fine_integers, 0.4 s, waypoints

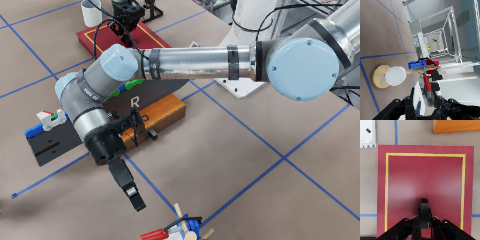R 296 -355 71, -2 2 -100, 100 -7 -3, 19. L 745 340 258, 11 95 -28, 25 24 94, 44. Camera 936 621 904, -47 -46 -75, -75 66 7
29627,-35471,7061,-22765,-21161,31,1921,74490,33960,25804,-4152,-24211,-18454,4417

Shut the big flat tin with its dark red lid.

29315,-35179,6836,-22908,-21297,-78,0,74480,33963,25788,-4105,-24213,-18453,4411
